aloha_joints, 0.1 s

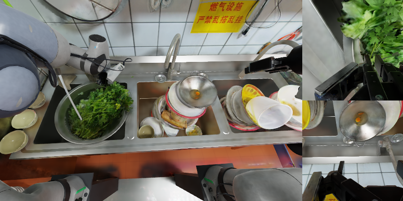R joints -1 -64 -8 -159 -4 127 -5, 353 -404 634, 51 2 -86, -1 100 1, 88. L joints -25 29 13 -114 8 141 -85, 595 259 272, 2 19 -98, -90 42 7, 15. Camera 74 -3 937, 50 -6 -87, -6 -100 3
[-0.431, 0.513, 0.219, -1.988, 0.146, 2.463, -1.481, 0.17, -0.015, -1.115, -0.131, -2.774, -0.065, 2.208, -0.081, 1.00]

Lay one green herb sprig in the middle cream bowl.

[-0.429, 0.521, 0.219, -1.994, 0.146, 2.477, -1.479, 0.17, -0.015, -1.115, -0.131, -2.774, -0.065, 2.208, -0.081, 1.00]
